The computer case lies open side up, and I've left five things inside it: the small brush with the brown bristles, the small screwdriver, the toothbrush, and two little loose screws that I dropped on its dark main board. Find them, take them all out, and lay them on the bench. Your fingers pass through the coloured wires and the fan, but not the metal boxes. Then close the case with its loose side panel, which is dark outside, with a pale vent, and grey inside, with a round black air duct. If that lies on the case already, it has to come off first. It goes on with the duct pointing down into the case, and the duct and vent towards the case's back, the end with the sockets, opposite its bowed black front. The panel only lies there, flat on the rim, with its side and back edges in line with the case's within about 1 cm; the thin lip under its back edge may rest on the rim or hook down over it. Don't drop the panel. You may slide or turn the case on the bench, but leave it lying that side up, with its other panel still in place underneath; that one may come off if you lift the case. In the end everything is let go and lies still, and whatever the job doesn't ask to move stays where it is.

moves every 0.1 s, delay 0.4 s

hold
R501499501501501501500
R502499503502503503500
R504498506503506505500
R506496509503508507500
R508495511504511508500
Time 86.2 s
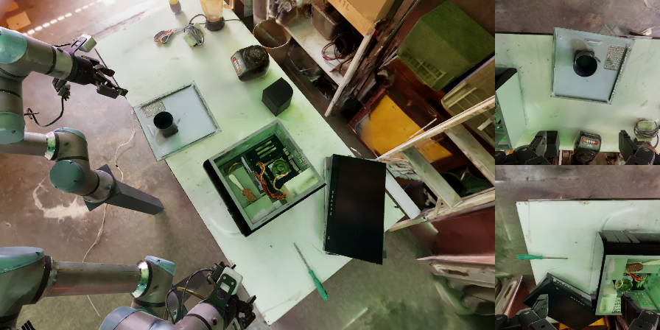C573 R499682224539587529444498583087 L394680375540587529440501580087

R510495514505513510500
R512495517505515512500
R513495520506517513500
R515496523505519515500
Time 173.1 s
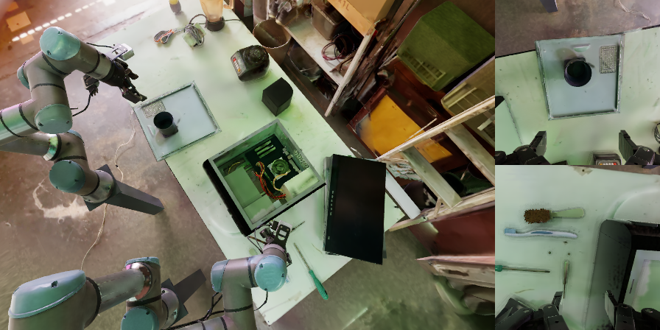C573 R529737250517595525439490578054 L405705384524596518465491593087

L491611524484529513500
L486602519484526511500
L485590515485522508500
L485574510487518506500
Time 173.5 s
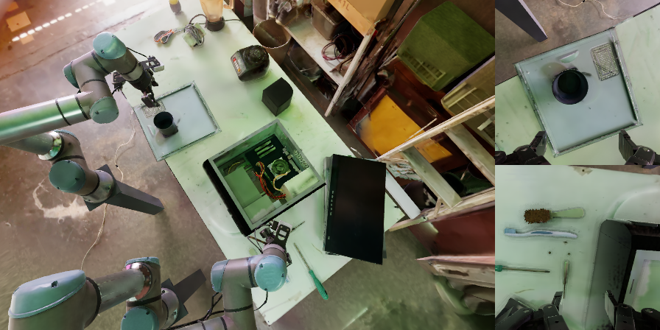C573 R528737250517595525439490578054 L407732392509600504492497600087

L488554507490513504500
L491535504494508502500
L494520502496505501500
L497511501
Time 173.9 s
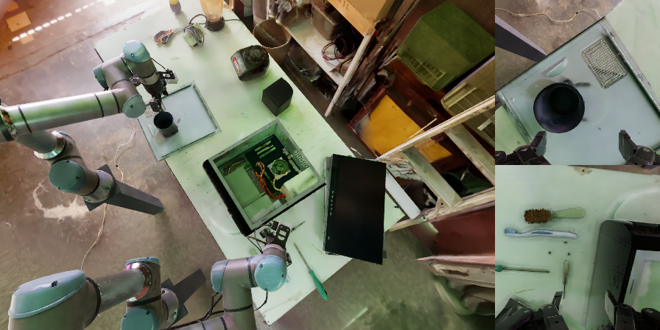C573 R528737250517595525439490578054 L404756397500599490513510599087

L498506500
L499503500
L499502500
hold
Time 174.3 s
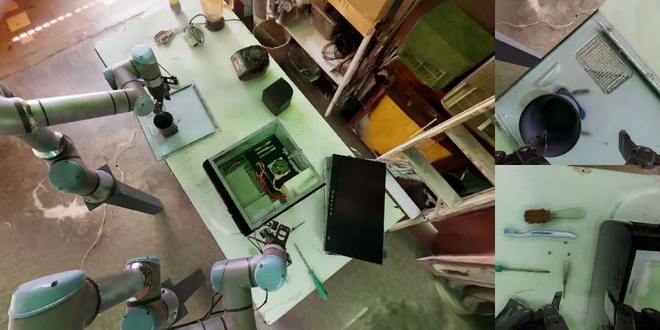C573 R528737250517595525439490578054 L402764398497599485519515597087

hold
hold
hold
hold
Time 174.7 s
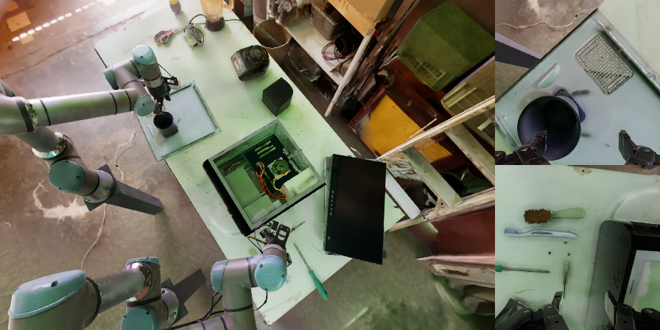C573 R528737250517595525439490578054 L402764398497599484520516597087

L500499500501499500460
L500499500501500500460
L501499500501500500460
hold
L501499500500500500468
L501499500500500500482
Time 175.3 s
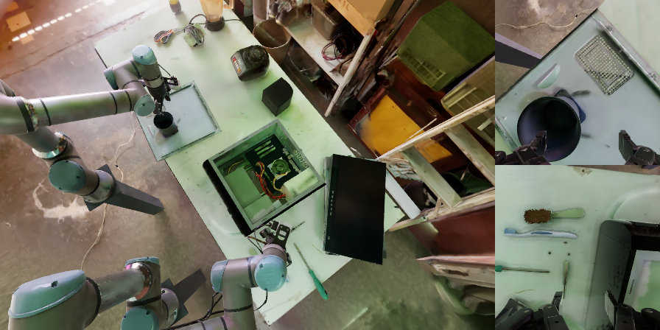C573 R528737250517595525439490578054 L402765398497599484520516597087

L500499500500500500494
L500500500500500500494
hold
hold
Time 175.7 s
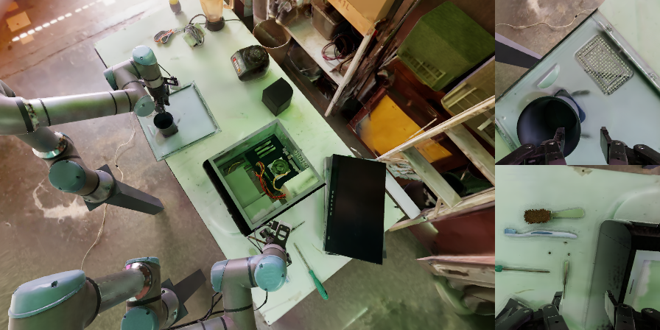C573 R528737250517595525439490578054 L402765398497599485520515597047

hold
L500513498
L500537492
L499549489
L498544489
L498532492
L498519495
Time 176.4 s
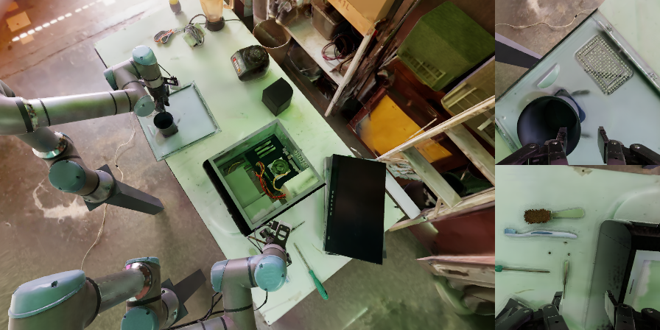C573 R528737250517595525439490578054 L402766398497599485520515597041

L498510497
L499506498
L499504498
L499503499
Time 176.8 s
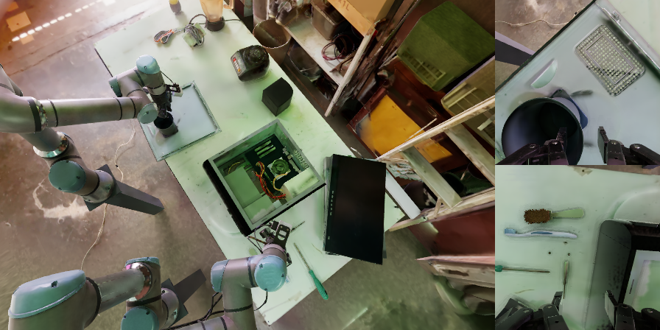C573 R528737250517595525439490578054 L402775396497599485520515597041

L499501499
hold
hold
hold
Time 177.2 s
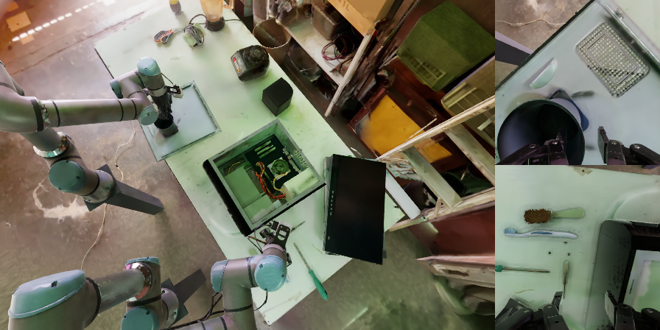C573 R528737250517595525439490578054 L402777395497599485520515597041

hold
L500499500500500500460
L501499500500500500460
L501499501500500500460
hold
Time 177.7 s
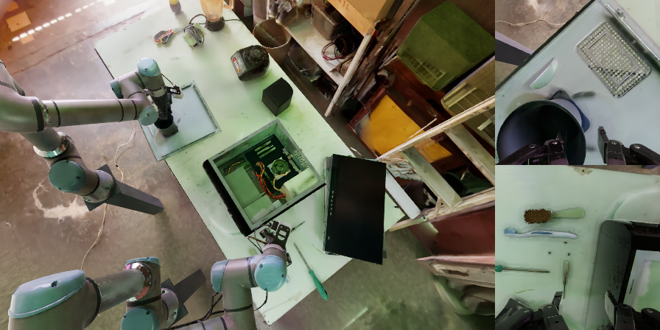C573 R528737250517595525439490578054 L402777395497599485520516597041

L501499501500500500472
L501499501500500500486
L500500500500500500493
L500500500500500500493
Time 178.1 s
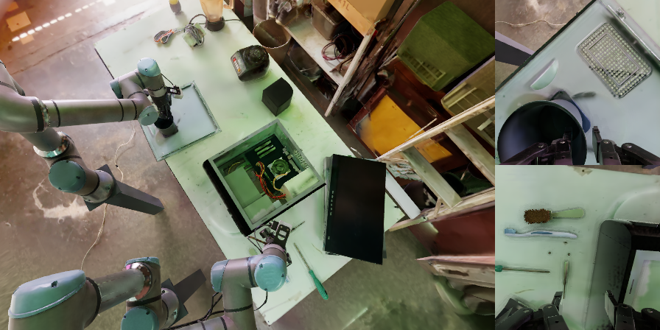C573 R528737250517595525439490578054 L402777395497599485520516597013

L500501500500500500493
hold
L507480500500502498493
L520432497501506493493
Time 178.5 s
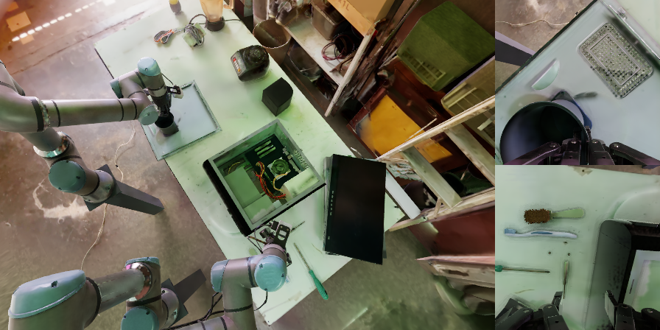C573 R528737250517595525439490578054 L402776395497599485520516597007

L528384491502510489493
L525392491502509490493
L520394488502509490493
L511427490501506493493
L506452492500504496493
L503473495500502497493
L502486497
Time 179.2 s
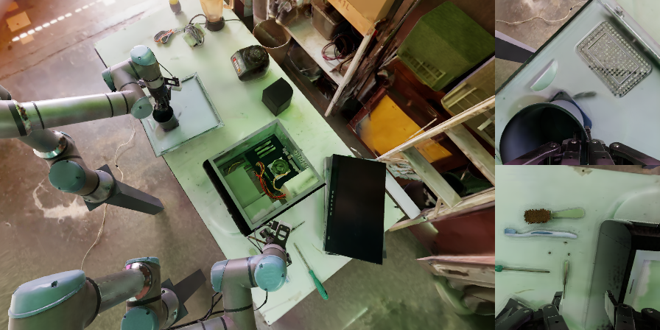C573 R528737250517595525439490578054 L408754394503599486527513595006

L501493499
L501496499
L501497500
hold
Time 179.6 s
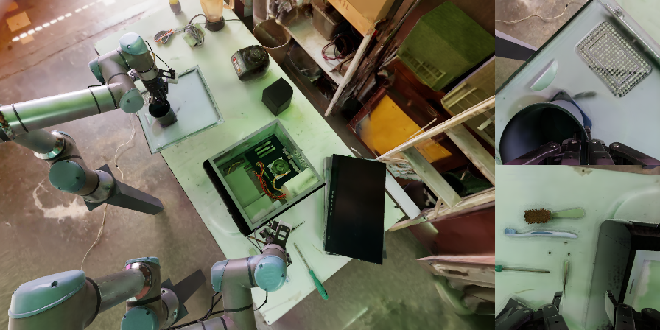C573 R528737250517595525439490578054 L409743392506599486531512594006

hold
hold
hold
hold
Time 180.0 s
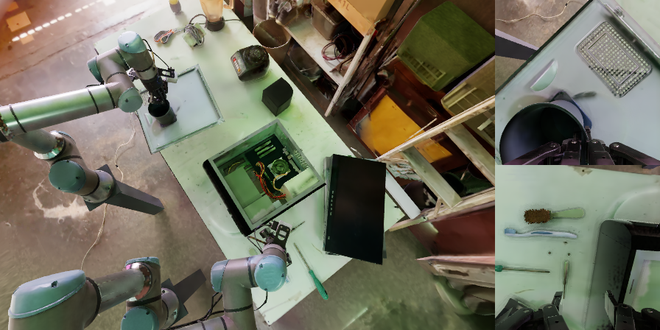C573 R528737250517595525439490578054 L410741392507599486531511594006

L503501498500501499493
L512499493501505495493
L526495486502511489493
L541489475504519481493
L555481464506526474493
L565473452508533467493
L570464440510539462493
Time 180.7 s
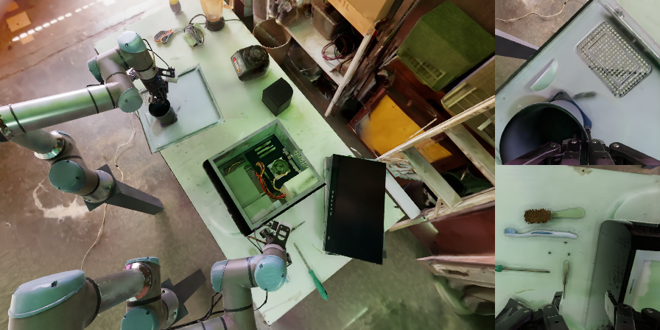C573 R528737250517595525439490578054 L411741391509599486533510594006

L570456429512543458493
L565448420514546455493
L556443414515547454493
L544440412516545455493
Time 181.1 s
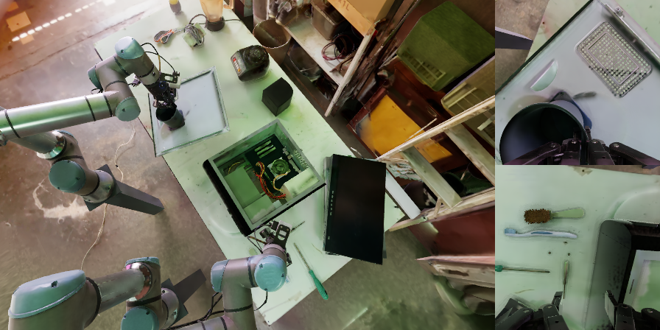C573 R528737250517595525439490578054 L425736383528595487554495584006

L531441414516542458493
L520446421515537462493
L510454433513531468493
L504466449510523476493
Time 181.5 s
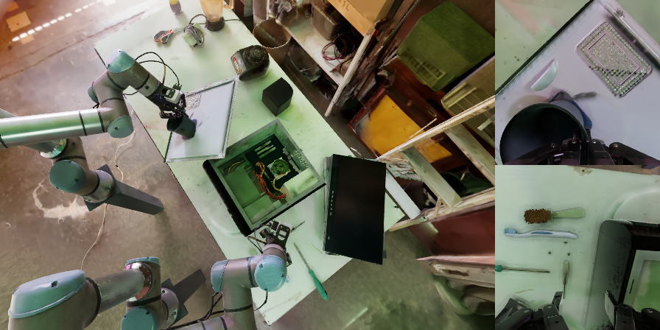C573 R528737250517595525439490578054 L441724364556581481574462556006

L501478467506515484493
L500488480503508491493
L499494490502504495493
L499497495
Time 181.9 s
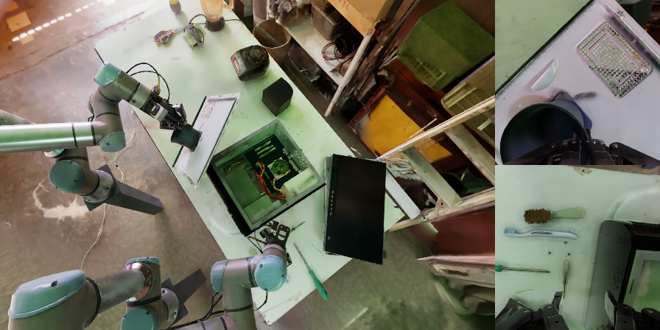C573 R528737250517595525439490578054 L447711346571564471570435528006

L499499498
hold
hold
hold
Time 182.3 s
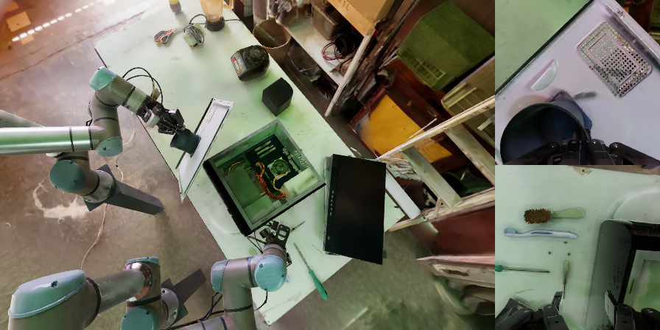C573 R528737250517595525439490578054 L447708341574560468567429521006

hold
hold
R498492511502498500500
R491467541508494499500
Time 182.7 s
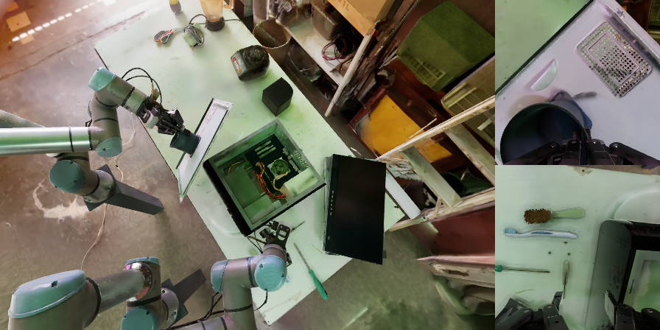C573 R528737250517595525439490578054 L446708341574559468566428520006

R477431584517487499500
R477435579516488499500
R456401611522483500500
R462421586517486501500
R435389610523481502500
R445412584518485502500
R456433562514489502500
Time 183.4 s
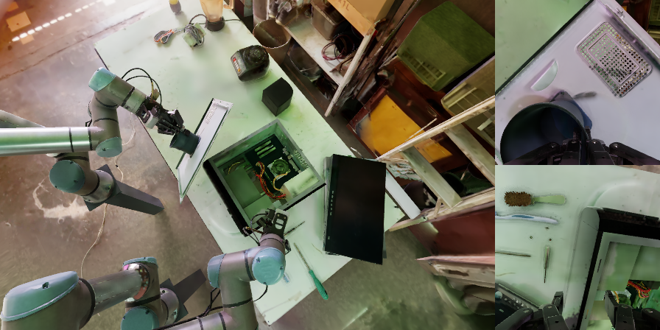C573 R524723266515591538432482571054 L446708341574559468566428520006

R432409576518484503500
R445429557514488503500
R416400573519483504500
R432421555515486503500
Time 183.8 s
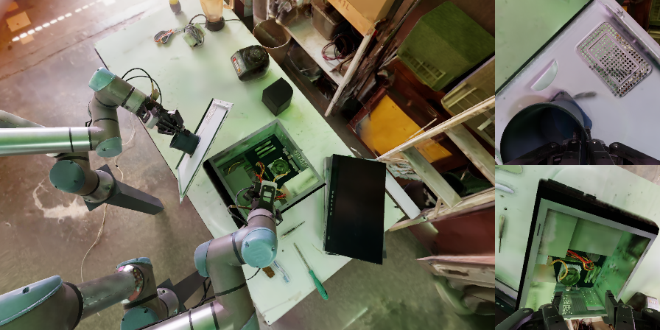C573 R512701289508584554424470557054 L446708341574559468566428520006

R419411556516484504500
R427423544514486504500
R444442532510490503500
R462462520507493502500
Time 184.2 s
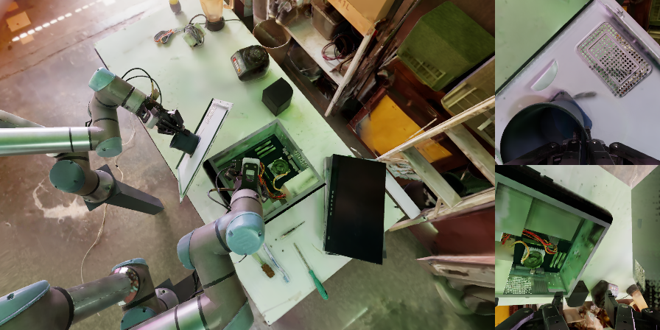C573 R496681305498576565419461543054 L446708341574559468566428520006

R478478510504496502500
R489489505
R494494502
R497497501
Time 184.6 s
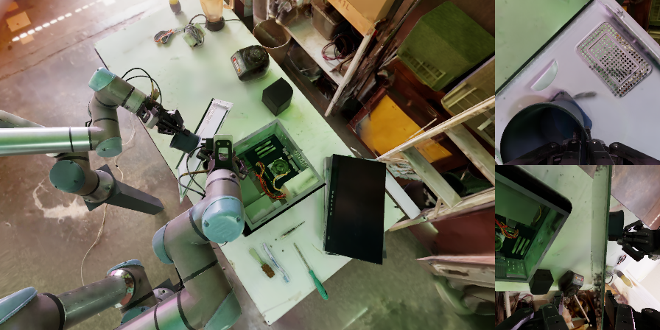C573 R481665315489569572416455530054 L446708341574559468566428520006

R498498501
hold
hold
hold
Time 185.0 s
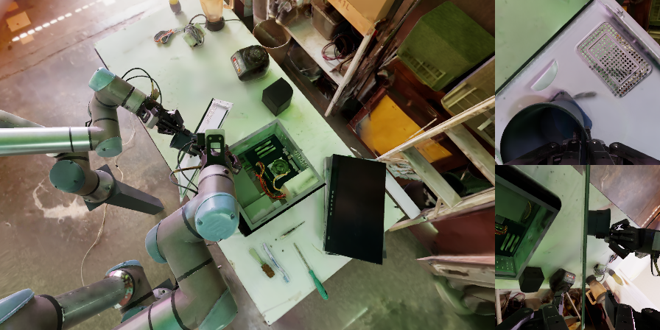C573 R478662316487568573416454528054 L446708341574559468566428520006

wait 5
R499509507
R495527523
R488545538
R485550541
R487541533
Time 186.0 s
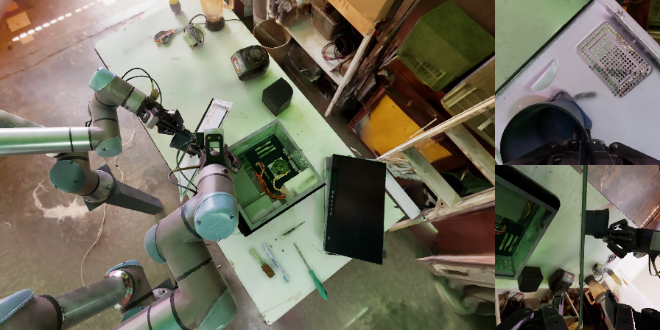C573 R478662316487567573416454528054 L446708341574559468566428520006

R490528522
R494516512
R497509506
R498505503
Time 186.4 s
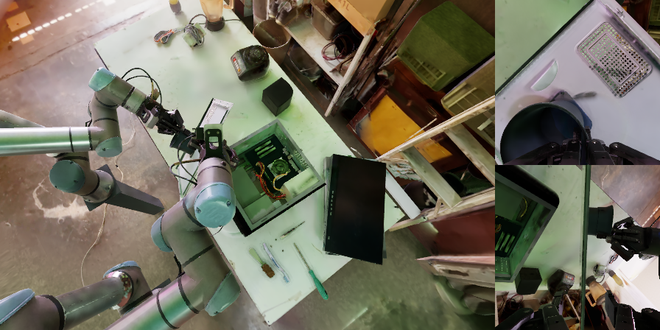C573 R475671324487567573416454528054 L446708341574559468566428520006

R499503501
hold
hold
hold
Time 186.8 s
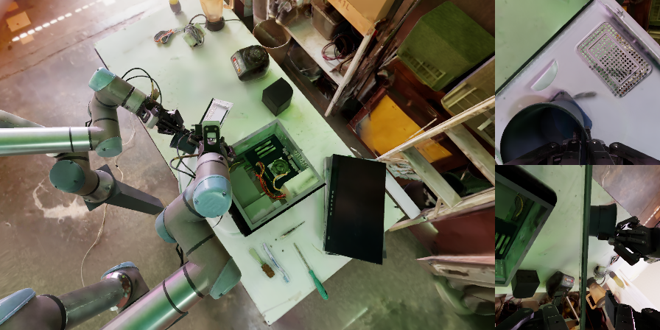C573 R474675327487567573416454528054 L446708341574559468566428520006

hold
hold
hold
R501498499
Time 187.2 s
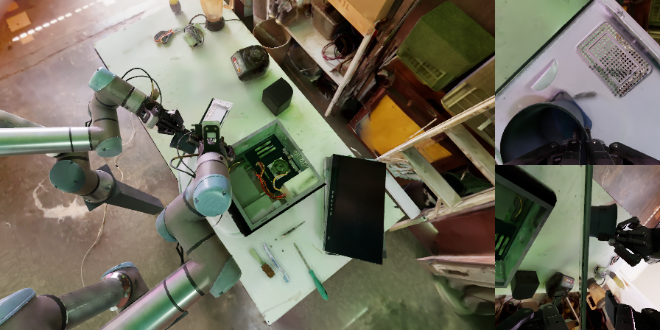C573 R474675327487567573416454528054 L446708341574559468566428520006

R500498500
R500498500
hold
hold
hold
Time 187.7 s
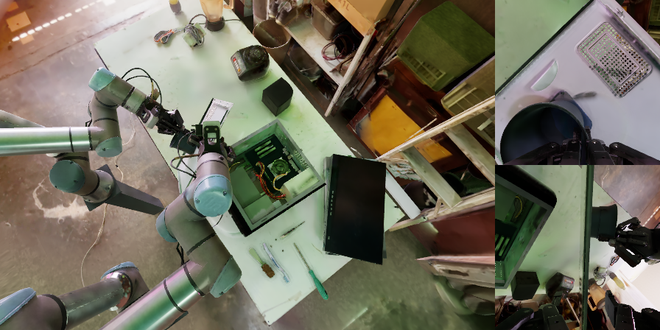C573 R474676327487568573416454528054 L446708341574559468566428520006

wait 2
R500500500500500500460
R500500500500500500460
R500500500500500500460
hold
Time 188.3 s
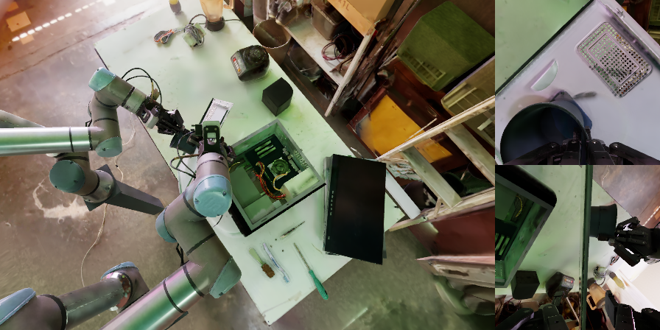C573 R474675327487567573416454528054 L446708341574559468566428520006

R500500500500500500460
R500500500500500500472
R500500500500500500486
R500500500500500500486
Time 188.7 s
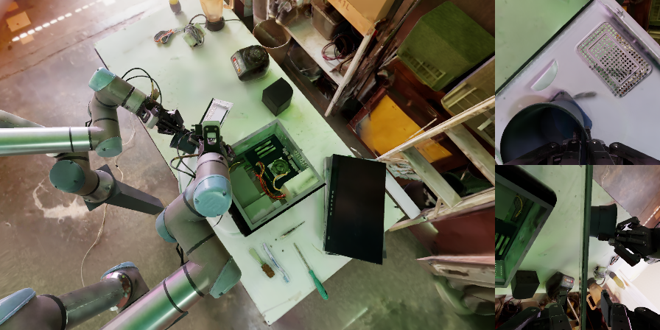C573 R474675327487567573416454528028 L446708341574559468566428520006

R500500500500500500492
hold
hold
hold
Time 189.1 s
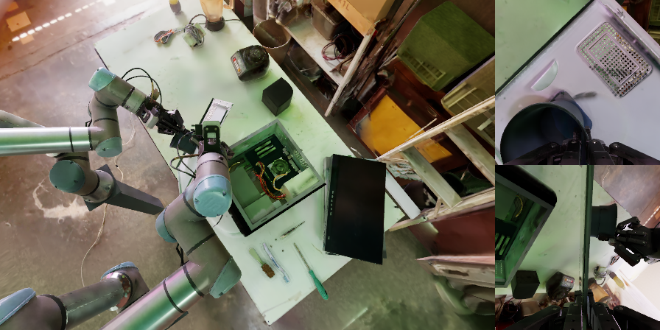C573 R474675327487567573416454528003 L446708341574559468566428520007

L500500500500500500540
L500500500500500500540
L500500500500500500540
L500500500500500500540
L500500500500500500535
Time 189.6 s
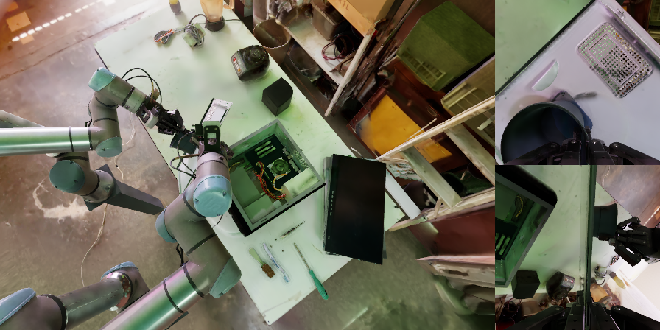C573 R474675327487567573416454528003 L446708341574559468566428520006

L500500500500500500521
L500500500500500500508
L500500500500500500507
hold
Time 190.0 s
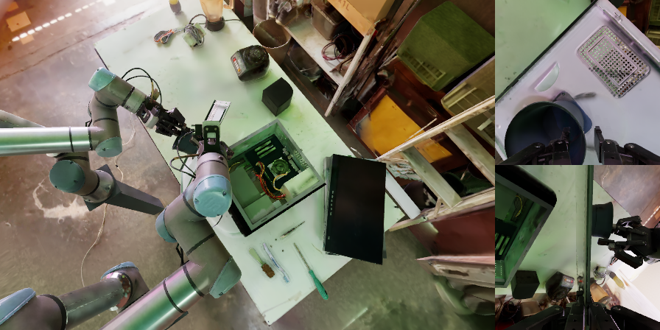C573 R474675327487567573416454528003 L446708341574559468566428520046

hold
hold
L489491506
L468473515
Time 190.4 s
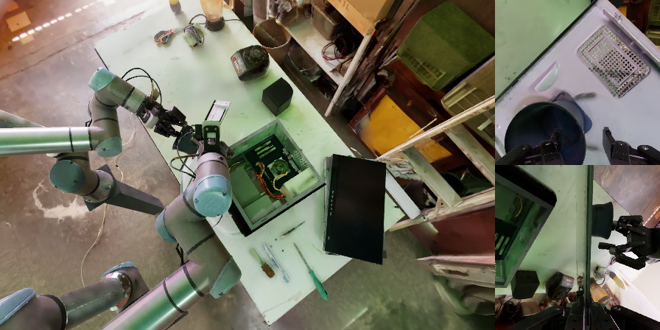C573 R474675327487567573416454528003 L446708341574559468566428520054

L457464519
L462467516
L472476511
L484486506
L492493503
L496496502
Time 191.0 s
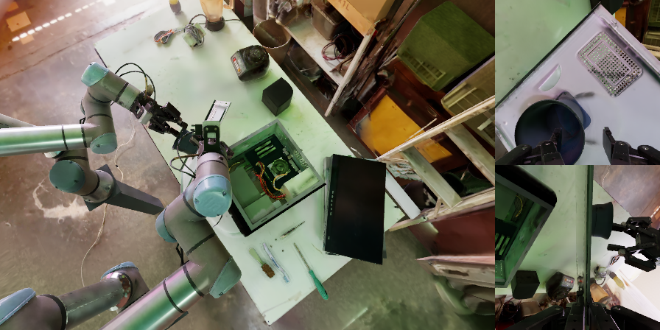C573 R474675327487567573416454528003 L439702344574559468567428520054

L498498501
hold
hold
hold
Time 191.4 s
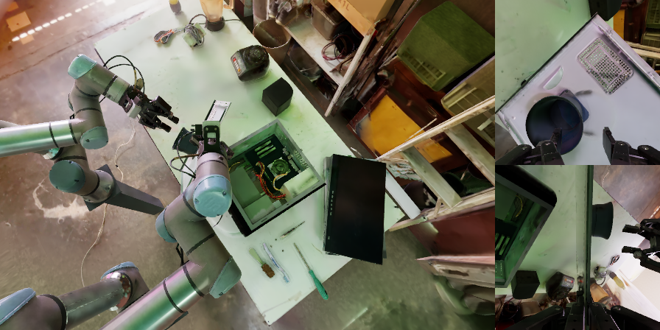C573 R474675327487567573416454528003 L436699345574559468567428520054

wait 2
R503491500500500498497
R511468498501498495497
R520436493502497490497
R527406487503495486497
R528388481503494483497
R523386477503494482497
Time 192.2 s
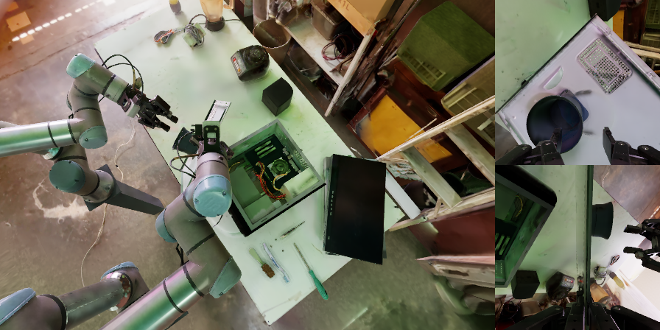C573 R474674327488567573415454528003 L435699346574559468566428520054

R516405478502495485497
R509435483501496489497
R505461489500498494497
R502480494500499497497
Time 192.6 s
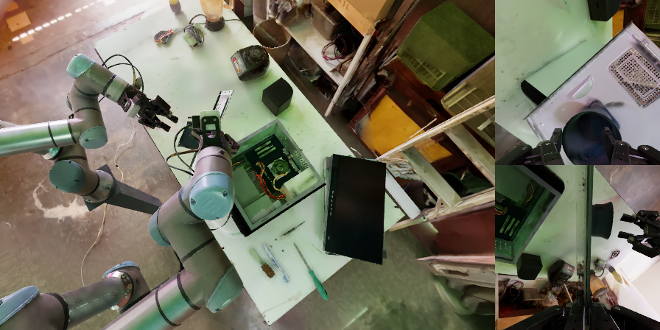C573 R481651324493567574409464523003 L435699346574559468566428520054

R501491497
R501497499
hold
hold
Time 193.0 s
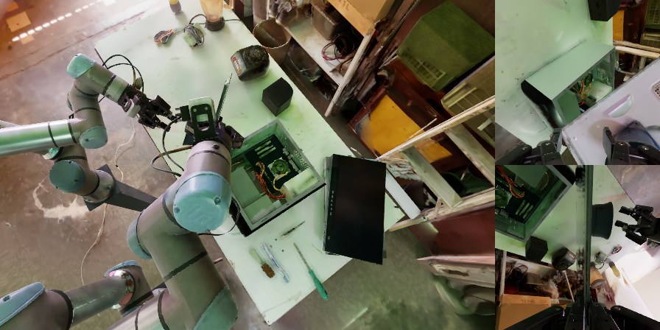C573 R483635320496566575406472520003 L435699346574559468566428520054

hold
hold
hold
hold
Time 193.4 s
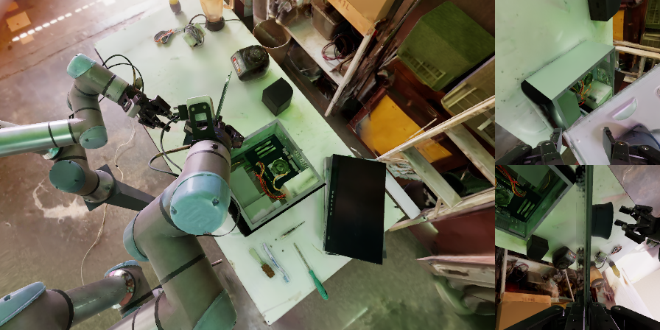C573 R483635320497566575406473520003 L435699346574559468566428520054

R501501500500499499497
R503504501500499497497
R506508503500497493497
R511513505500496488497
R515519508501494483497
R518523510501493478497
R521528511501491473497
R523531512501490469497
R524533512500489465497
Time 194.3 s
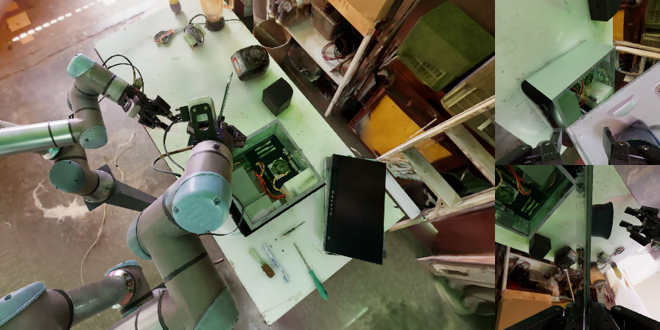C573 R485637321499566575404479518003 L435699345574559468566428520054

R524534511500489462497
R523535510500489460497
R521535509499489458497
R519535507499490456497
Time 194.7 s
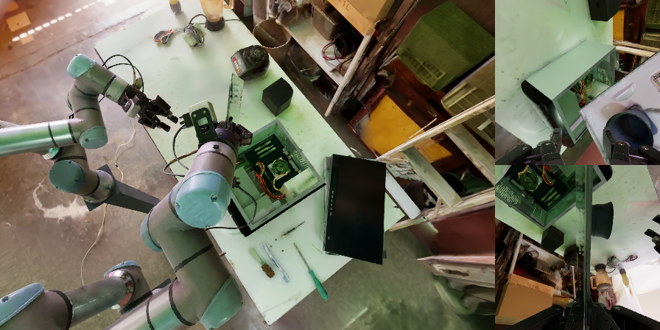C573 R491644324509565576401501510003 L435699345574559468566428520054

R516533504498491455497
R512532501498492455497
R507529497498493455497
R503526493497494456497
